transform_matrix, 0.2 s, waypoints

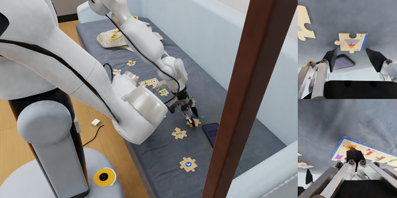R 397 84 11, 42 22 -88, -47 88 0, 0. L 592 -22 12, 36 -33 -87, 68 73 0, 64. Camera 81 -682 823, 30 70 -64, 92 -40 -1
right matrix: -0.779 -0.466 0.421 0.397 -0.412 0.885 0.217 0.084 -0.473 -0.004 -0.881 0.011; gripper: 0.000
left matrix: -0.642 0.679 0.356 0.592 0.592 0.734 -0.333 -0.022 -0.487 -0.003 -0.873 0.012; gripper: 0.064

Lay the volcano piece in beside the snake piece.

right matrix: -0.780 -0.467 0.417 0.397 -0.414 0.884 0.215 0.084 -0.469 -0.005 -0.883 0.011
left matrix: -0.646 0.676 0.354 0.590 0.589 0.737 -0.332 -0.022 -0.485 -0.006 -0.874 0.010
